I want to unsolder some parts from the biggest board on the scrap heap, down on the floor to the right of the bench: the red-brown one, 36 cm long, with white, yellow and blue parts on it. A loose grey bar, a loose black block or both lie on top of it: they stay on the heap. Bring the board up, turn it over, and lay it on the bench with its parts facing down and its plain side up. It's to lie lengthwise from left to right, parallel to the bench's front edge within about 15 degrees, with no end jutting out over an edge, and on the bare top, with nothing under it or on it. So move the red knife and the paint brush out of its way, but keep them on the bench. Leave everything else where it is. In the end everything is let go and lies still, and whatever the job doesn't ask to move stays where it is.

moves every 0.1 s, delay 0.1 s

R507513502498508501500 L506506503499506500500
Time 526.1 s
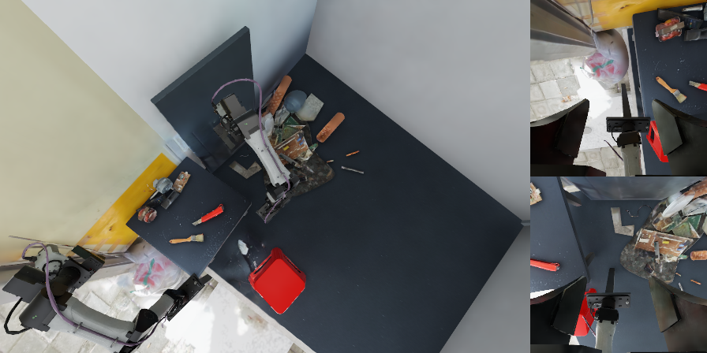C575 R471714353468588536572498569087 L346714228466586537570497571087

R514526505496515501500 L512511505497513500500
R513523504497515502500 L512510505498513501500
R515519508500518504491 L514507507499516503494
R516518510503521505491 L517504508501519504494
R515513508503518504495 L515501507502517504500
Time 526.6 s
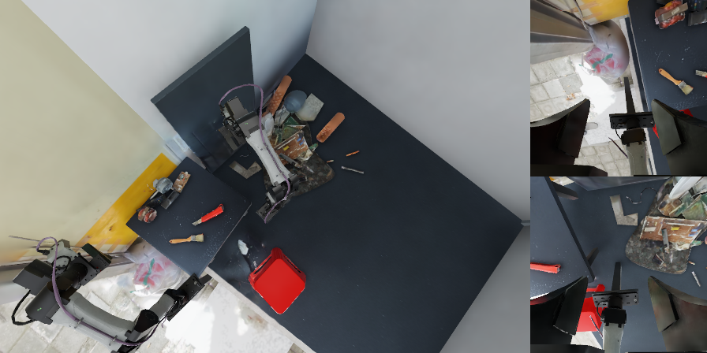C575 R475726353474591531581503558081 L349720229472589535577499563084

R515516510502520504495 L516503508501518504500
R515520513502522504500 L516506510501520503500
R514517510502519503500 L515505509501518503500
R516519511502520503495 L515506509501519502493
R517520512502522504500 L517506510501520503493
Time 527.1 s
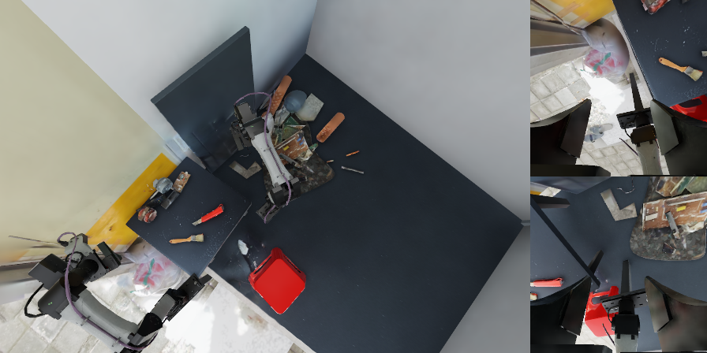C575 R482737354481593532592506538073 L355724230479591537588501547081

R516516510502519503500 L516504509502517502500
R516518510502520502500 L517505509502518502500
R516521512502522503500 L517506509502520502500
R515518509502519502500 L516505508502517502500
R517520510501520502491 L517506508502519502493
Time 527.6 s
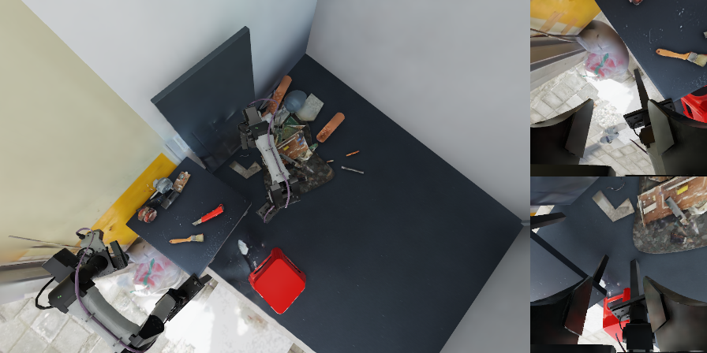C575 R488748356487594532599509514070 L360729233486592537596503528075

R517522512501522502491 L518507509501520502493
R516518510501519502495 L516505508502517501500
R517522510501520501495 L517506508501518501500
R518526512500522501495 L518508508501520501500
R516523510500518501500 L517506507501517501500
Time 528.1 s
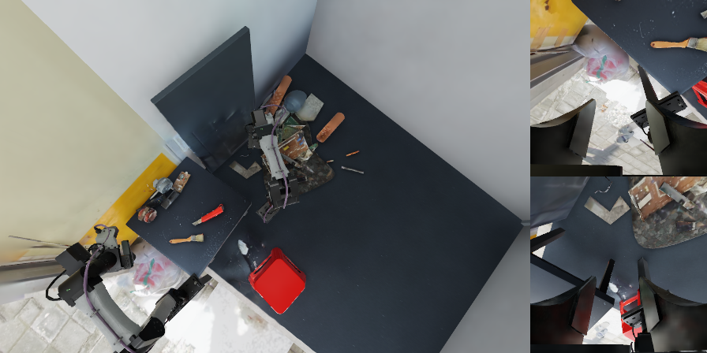C575 R494757358493595531599511491059 L365733235493593536599504509069

R517526510499520501495 L518507507501518501493
R518530512498522501500 L518508508502520501493
R516525509498519500500 L517506506502517500500
R518529509497520500495 L517507507502518500500
R519530510498522500495 L519508508501519500500
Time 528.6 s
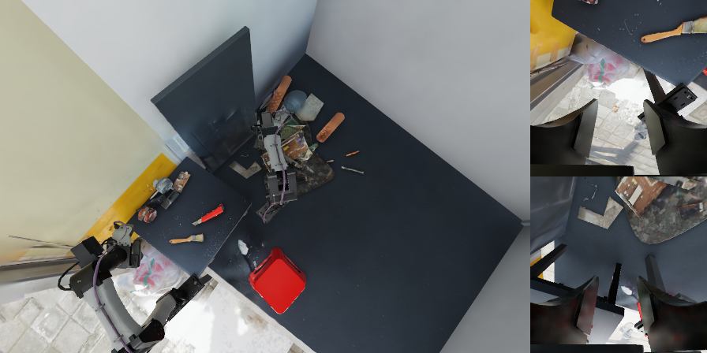C575 R500768360498596527594511468052 L370738237500594533599504489063

R517525508498518500500 L518506506501517500500
R518529508498520500500 L518507506501518499494
R519531510498522500500 L519509507502519499494
R517526508498519499500 L517508506502516499500
R519530507498520499495 L519509506502518498500
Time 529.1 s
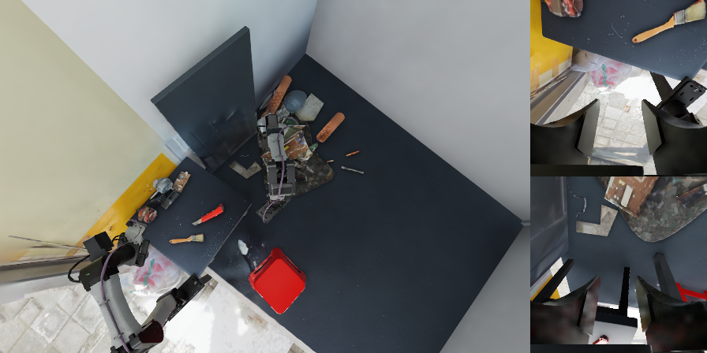C575 R507781363503598521582509444049 L376744239507595529594504467057

R521531508499522498495 L519509507502519498500
R519526506499519498500 L518508506502517498500
R520530506499521498500 L519509506501518498500
R521532508500522498500 L520511507501520498500
R519527506500519497500 L518509506501517497500
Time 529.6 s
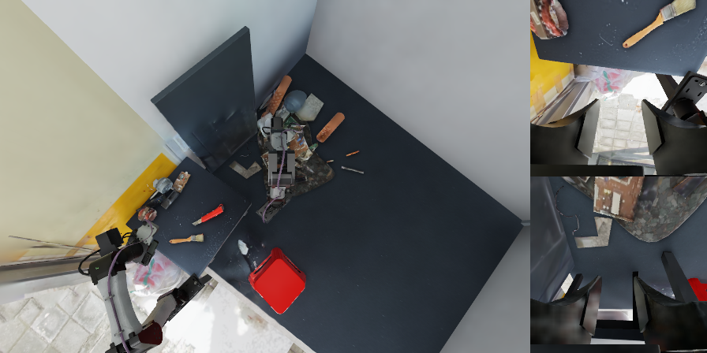C575 R512792365508598518567508427044 L380747241512596527586504449057

R520530505499521497500 L519512506501518497500
R521532507499523497500 L520513507501519497500
R520527505499519497500 L519513505500517496500
R521531503498521497500 L519513506500518496500
R522532504499523497500 L520515507500519496500
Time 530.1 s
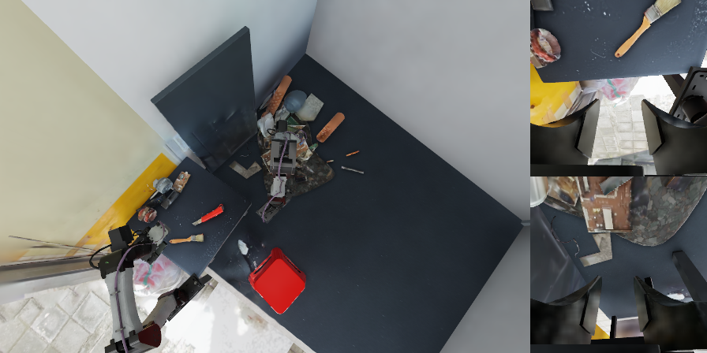C575 R518803367513598513549505413044 L385751243517596524575504434057

R519527504499519497500 L519514505500517496500
R521530503499521497500 L520515505499518496500
R523531506499523496500 L520515506499519496500
R520526506499519497500 L519513505499517496500
R522528507499521497500 L520515504499518495500
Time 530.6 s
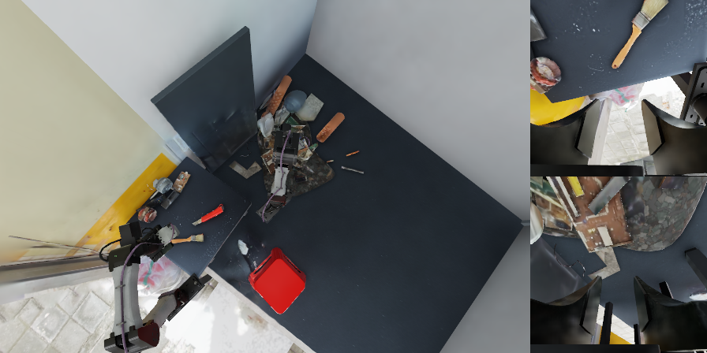C575 R524815368516598508529503404044 L390756245521596519561503421057

R524528513501523496500 L521515504499520495500
R522522513501519496500 L519513503499517495500
R523526511500521496500 L520515503498518495500
R524529510499523496500 L521516504498519495500
R521525509499519496500 L520514502498516495500
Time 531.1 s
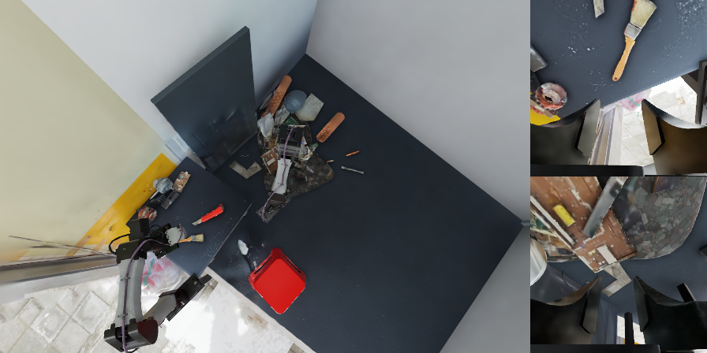C575 R530827371519598502503501400044 L395761248526596514542502409057

R522528505498521496500 L521515502498518495500
R523530504498523496500 L522515502498519496500
R521526505498519496500 L520513501498516496500
R521527503497520497500 L519515500498516495500
R520525502497519497500 L518513500498516495500
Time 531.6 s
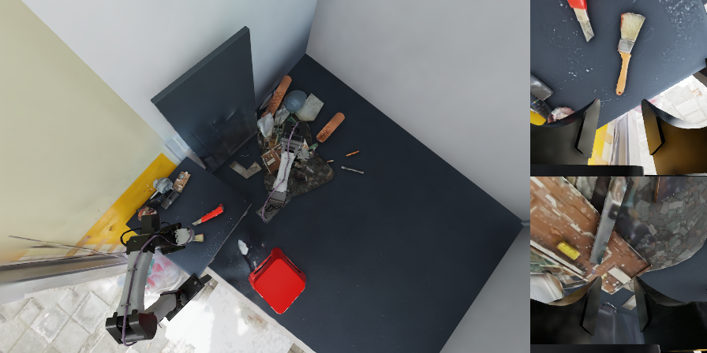C575 R536838373520598496480500402044 L400766250528596508524501403057

R520526502497519497500 L519514500498516495500
R514519495496514497500 L516511498497513495500
R512516493495513498500 L514509497497511495500
R511514495496511498500 L513508496497510496500
R512515495496511498500 L514508496497510496500
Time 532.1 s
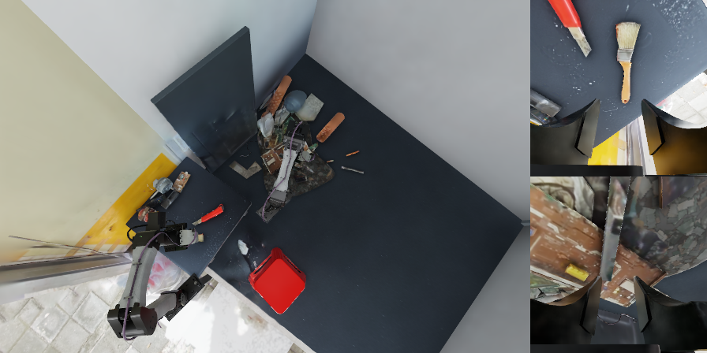C575 R541845377520598494464502407044 L403770252529596503510500401057

R510515490494510498500 L514507496497509496500
R509514489494509498500 L512507495497507496500
R509513490494508498500 L512507495497507496500
R508512489494508499500 L511507495496507495500
R508512488493508499500 L512507494496507495500
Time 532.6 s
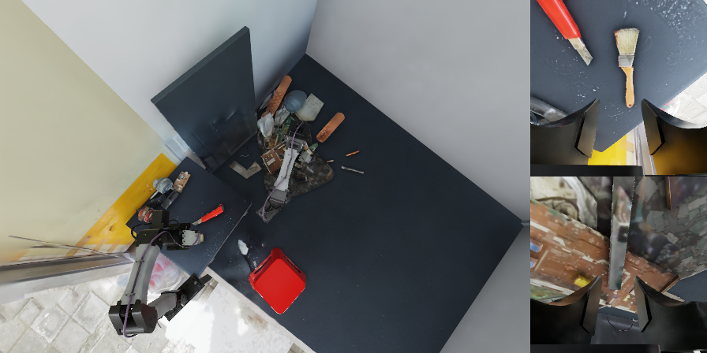C575 R543849378520598493456503410044 L405771253530596501503501400057

R507511487493507499500 L511506494496506496500
R504508485493505499500 L510504494497504496500
R502506483492503499500 L509503493497503496500
R502505482492503499500 L508503493496502496500
R502505482492502500500 L508503492496502496500
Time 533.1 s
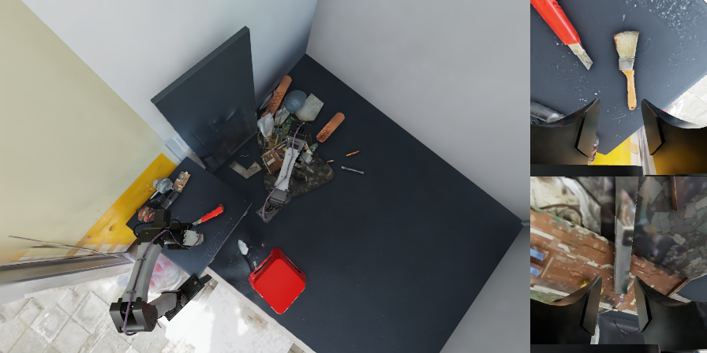C575 R544850379520598493452504412044 L406772253530595500500500400057

R502505482492502500500 L508503492496502496500
R501504484493502500500 L507503492496502496500
R500503488494501500500 L505502492496502497500
R500501493496501500500 L503501493497501498500
R500500497 L501500493
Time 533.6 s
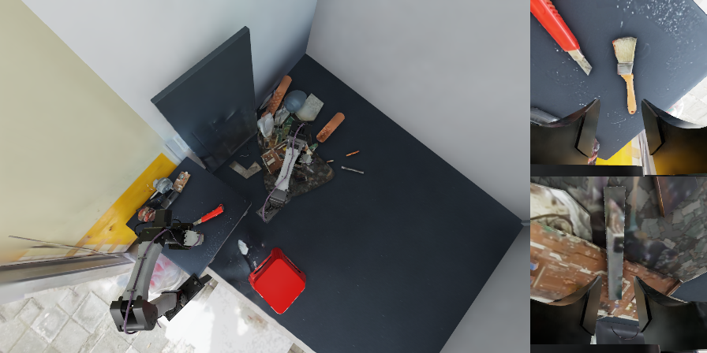C575 R545852375521597487451499413044 L408772253533594499498499400057

L500500495
L500500497
hold
hold
hold
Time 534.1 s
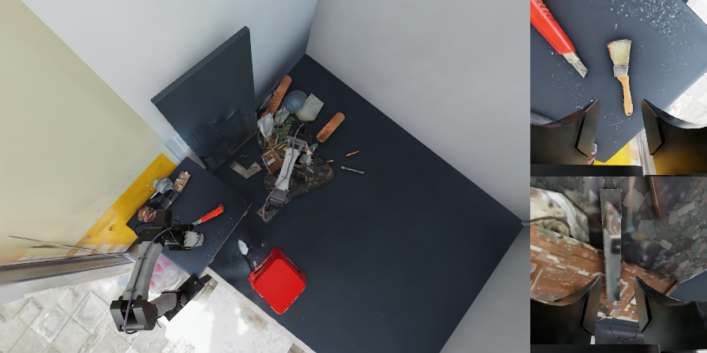C575 R545852375520597485450497413044 L408773251534594496498497400057

R508511500 L505513500
R515520500 L509525501
R519526499 L512531504
R514518500 L508522511504498501500
R508515505503497499500 L504518516505497501500
R504514511505496498500 L501517516506497500500
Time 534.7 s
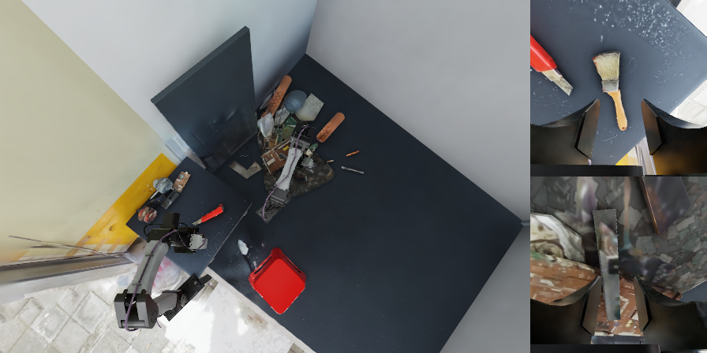C575 R549859371518596481447493415044 L411781248533594492495493400057

R504516513505497498500 L500519514505498500500
R503516511504497499500 L500518511504498500500
R503513510504497499500 L500513513504498500500
R503511511504497499500 L500511513505498500500
R501512507503497499500 L500511512504498500500
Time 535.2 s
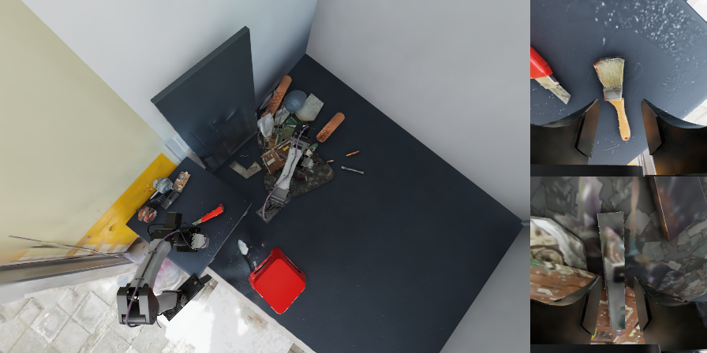C575 R550864373519596482447494415044 L412787249533594493496494400057

R501510507504497499500 L500511510504498500500
R502509509504497499500 L500511511504498500500
R502507510504497499500 L500509510504498500500
R502505510504497499500 L500506511504498500500
R502503509504497499500 L500503510503498500500
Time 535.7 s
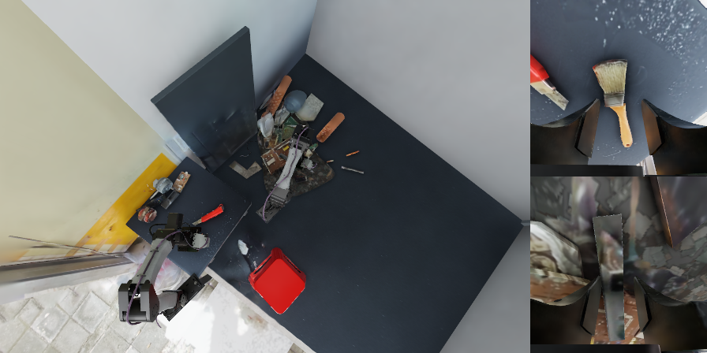C575 R550868372519596481447494415044 L412790249533594493496495400057

R502501509504497499500 L500502510503498500500
R502501509504497499500 L500502509503498500500
R502501509504497499500 L500502509503498500500
R501501507503497499500 L500501508502498500500
R500501505 L500501505
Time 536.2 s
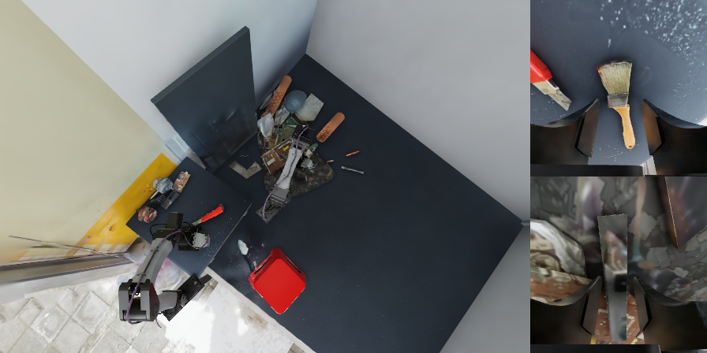C575 R550868374520597484449497414044 L412791250533594495496496400057

R499501502 L500500504
L500499503
L500499502
L500498502
L500498502
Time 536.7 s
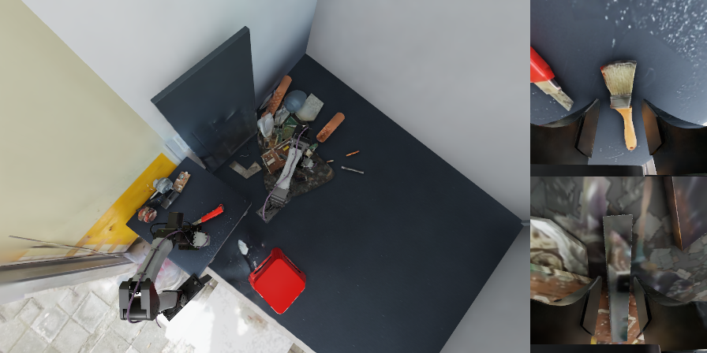C575 R551868374521597485450497414044 L412791251533594496498497400057

L500499501
L500498501
L500499501
L500499502
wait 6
R499500500500501501460 L500500499500500500460
R499500500500501501460 L500500499500500500460
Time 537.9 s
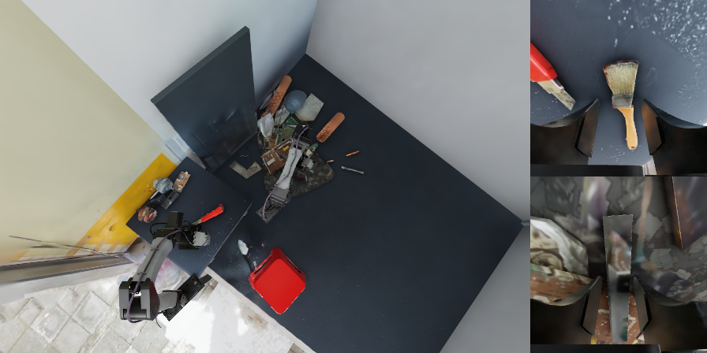C575 R551868374521597485450498413036 L412791251533594496498497400049

R499500499500501501472 L500500499500500500460
R498500499500500501472 L500500499500500500472
R498500499500500501471 L500500499500500500472
L500500499500500500472
R499487500 L500487499
R500474501 L500475499
R501462503 L500463499
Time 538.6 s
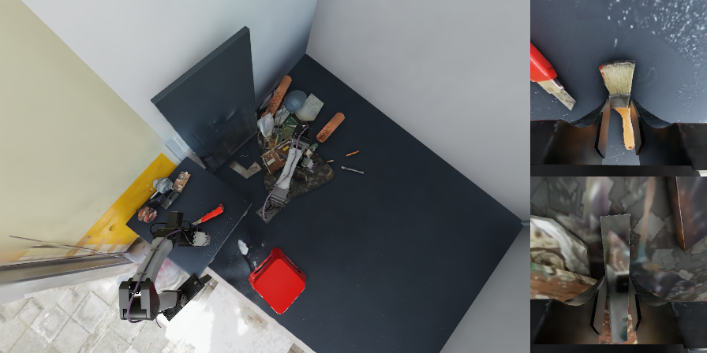C575 R550868373520597485450497413029 L412790252533594496498496400029

R504450510 L500456498
R509454519 L500465495
R509464517 L500479491
R504477508 L500490489
R501484500 L500493491
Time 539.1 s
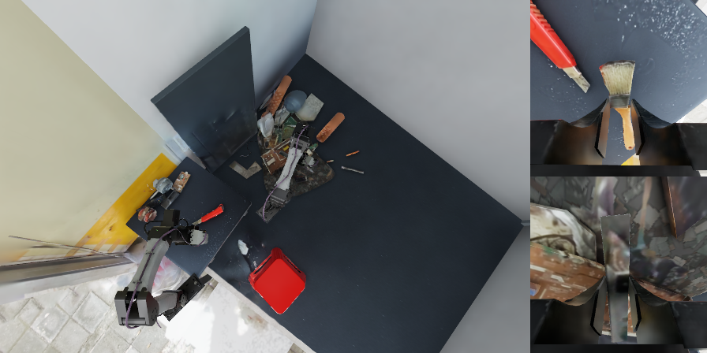C575 R551859376520597487450499413029 L412781253534594497498497400029

R501484500 L500493494
R502484500 L500493496
R502485502 L500494497
R503487504 L500495499
R502492504 L500498499
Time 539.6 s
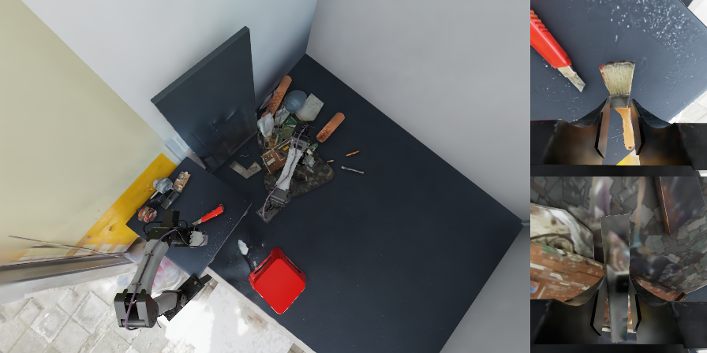C575 R550857375520597486450497413029 L412779251534594496498497400029

R501497500
R500501498
R501501498
hold
hold
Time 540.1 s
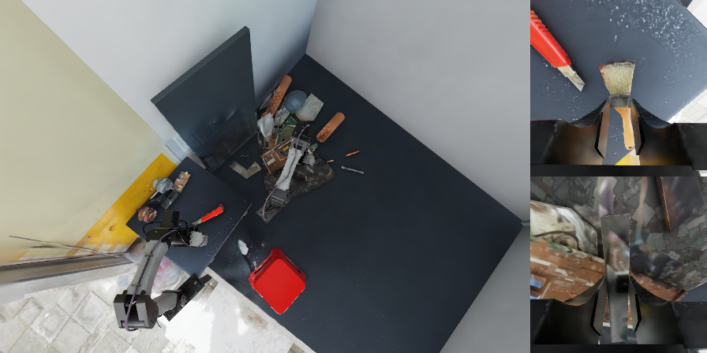C575 R551855376520597486450497413029 L412779251534594496498497400029

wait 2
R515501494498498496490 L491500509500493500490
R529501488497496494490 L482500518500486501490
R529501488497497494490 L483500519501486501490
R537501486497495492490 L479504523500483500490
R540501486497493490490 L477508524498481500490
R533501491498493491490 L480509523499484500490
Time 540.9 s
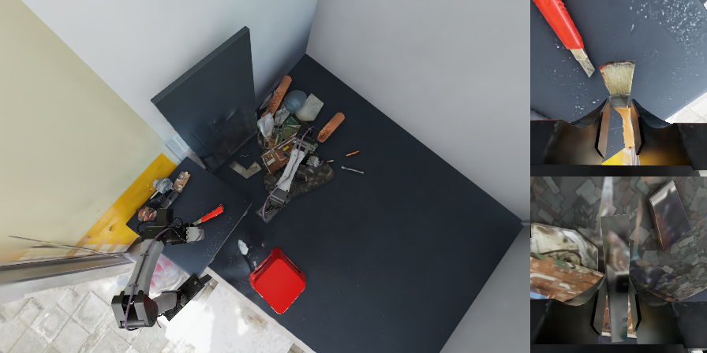C575 R558855371523596482452496413029 L407777256534594502512498401029

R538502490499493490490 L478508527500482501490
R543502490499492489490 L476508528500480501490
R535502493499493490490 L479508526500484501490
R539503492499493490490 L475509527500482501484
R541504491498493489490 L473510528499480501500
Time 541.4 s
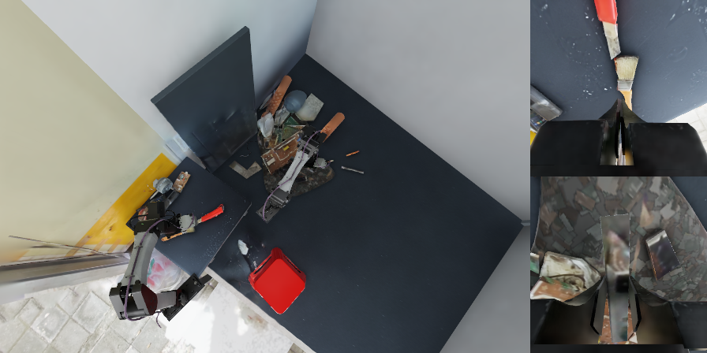C575 R571855365532593481457496410029 L400776264533594509534497406000

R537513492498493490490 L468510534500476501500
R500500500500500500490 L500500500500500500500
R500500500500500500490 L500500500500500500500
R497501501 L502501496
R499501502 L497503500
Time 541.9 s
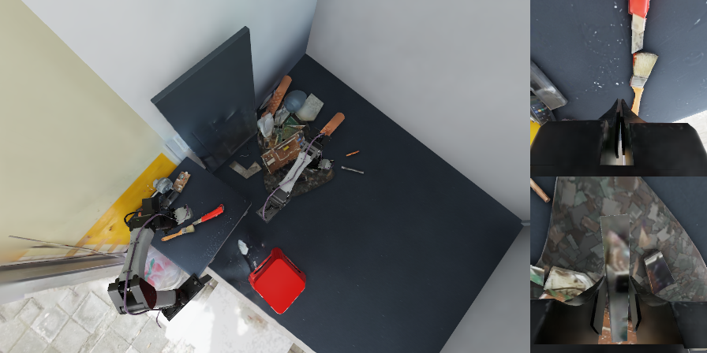C575 R576855363535592480459496409029 L396776268532594513545497411000

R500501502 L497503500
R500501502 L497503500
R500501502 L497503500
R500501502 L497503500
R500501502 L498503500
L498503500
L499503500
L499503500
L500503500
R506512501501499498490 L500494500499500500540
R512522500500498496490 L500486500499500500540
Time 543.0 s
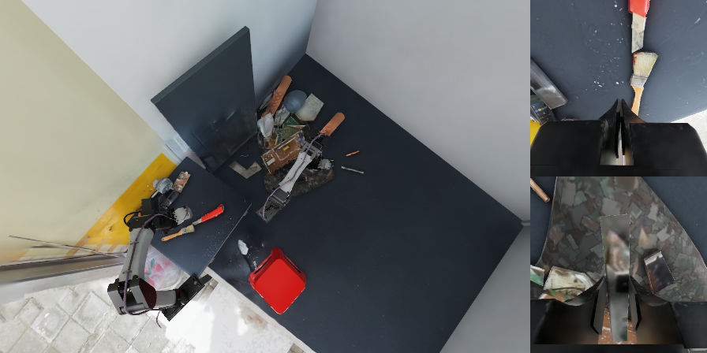C575 R576855363535592480459496409029 L396776268532594513545497411012

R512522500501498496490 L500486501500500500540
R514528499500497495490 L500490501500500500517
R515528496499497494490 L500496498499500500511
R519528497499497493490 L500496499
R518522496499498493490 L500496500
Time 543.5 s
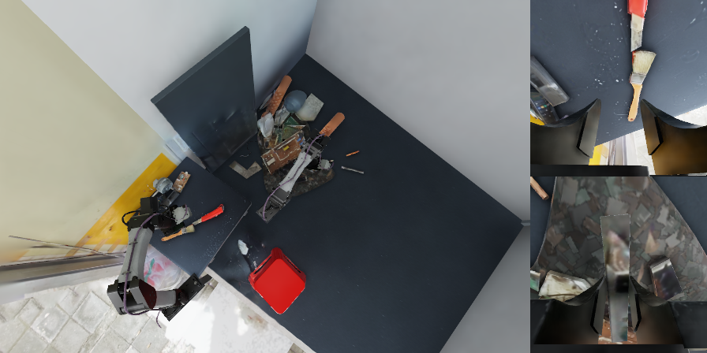C575 R577861364537591482463497407029 L396773268532594512545496411055

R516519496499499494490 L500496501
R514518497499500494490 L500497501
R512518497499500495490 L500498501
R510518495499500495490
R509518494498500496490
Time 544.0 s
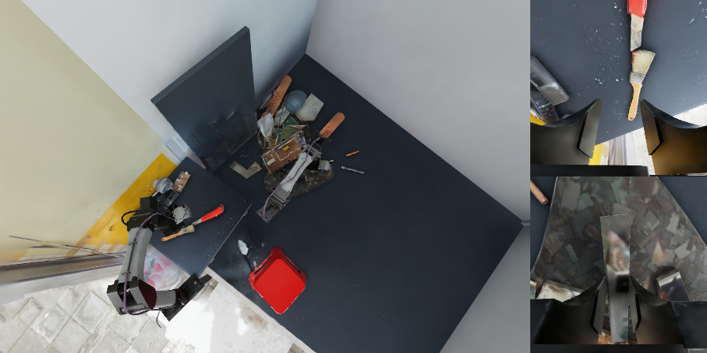C575 R579866364539591484464499407029 L396772268532594512545496411055

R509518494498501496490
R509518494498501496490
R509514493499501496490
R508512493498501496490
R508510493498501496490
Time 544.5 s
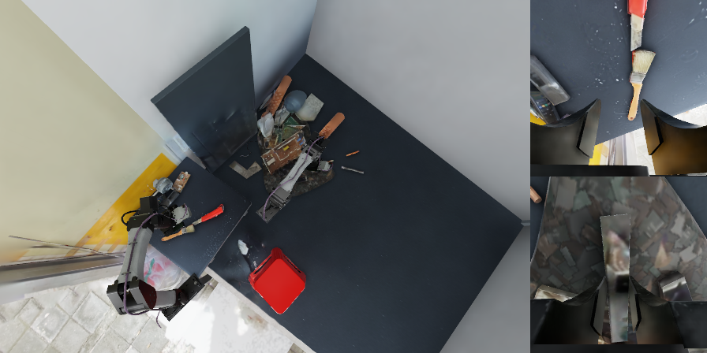C575 R579869364539591483464498407029 L396772268532594512545496411055

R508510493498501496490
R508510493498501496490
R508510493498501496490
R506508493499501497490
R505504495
